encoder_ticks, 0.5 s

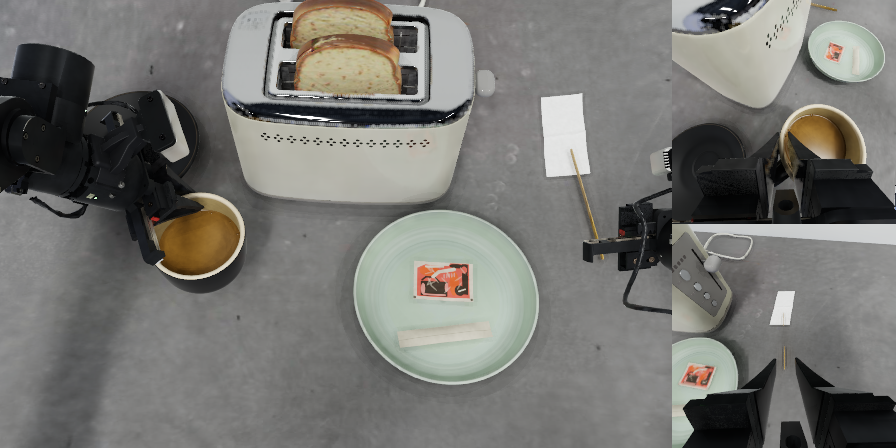R joints 1 64 33 -15 -3 -4, 309 -285 106, 67 8 -74, 12 -99 1, 24. L joints -9 93 60 -36 30 54, 330 167 94, 21 -54 -81, -93 -37 1, 10. Camera -4 1 703, 45 2 -89, 2 -100 -1
2054,2773,2420,1877,2011,1999,24,1943,3106,2727,1641,2390,2668,10

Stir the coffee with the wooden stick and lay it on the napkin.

2054,2773,2423,1874,2010,1998,24,2060,3253,2921,1521,2454,2811,0
